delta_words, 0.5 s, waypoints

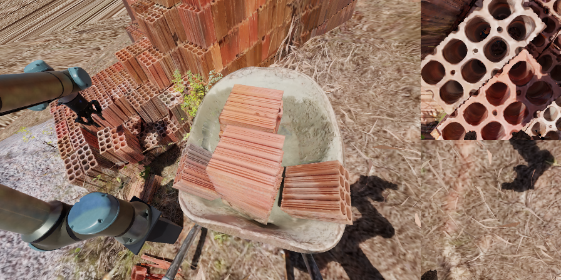R 657 235 -42, 20 87 44, -90 -1 45, 88. L -701 520 559, 0 100 0, 28 0 96, 42. Camera 1041, -18 81 56, 97 22 0

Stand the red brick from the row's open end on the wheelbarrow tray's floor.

L right 7 down 160 near 5 tipaway 2 cw 1 tipleft 2 open 1
